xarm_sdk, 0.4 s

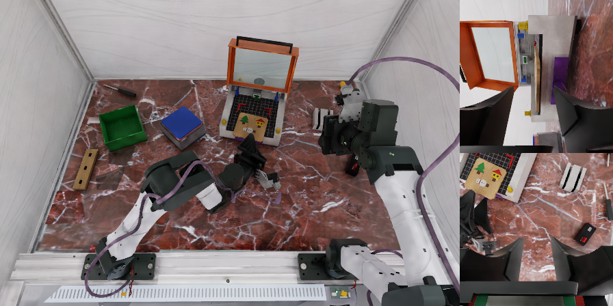R 298 -279 228, 77 15 -62, 18 -98 -1, 43. L 380 -80 74, 83 -56 -3, -2 1 -100, 59. Camera -120 2 857, 51 -1 -86, 0 -100 1
right.set_servo_cartesian([297.5, -279.2, 228.1, -179.4, -51.9, 10.1])
right.set_gripper_position(413)
left.set_servo_cartesian([379.7, -80.4, 74.0, -91.5, 0.0, -124.0])
left.set_gripper_position(568)

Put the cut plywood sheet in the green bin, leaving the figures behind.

right.set_servo_cartesian([297.1, -278.9, 229.7, -179.5, -51.9, 10.1])
right.set_gripper_position(418)
left.set_servo_cartesian([382.0, -83.3, 70.6, -92.4, 0.4, -124.2])
left.set_gripper_position(575)
